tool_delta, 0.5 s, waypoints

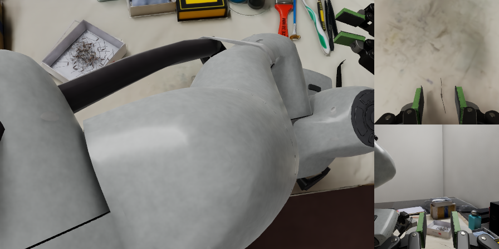R 257 596 421, -95 -27 16, 17 -1 99, 35. L 134 802 326, -27 91 31, 80 4 59, 44. Camera 841, 2 92 39, 100 -2 0

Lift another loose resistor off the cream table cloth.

R501499500499500501499 L489503512501503497501
